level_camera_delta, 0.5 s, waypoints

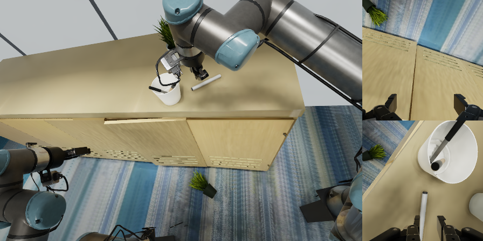R -60 425 476, -7 91 40, -43 -39 81, 29. L -587 548 267, -8 89 45, -98 1 -17, 88. Camera 1394, -22 82 54, 97 26 0

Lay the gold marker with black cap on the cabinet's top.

R408463420551499471499
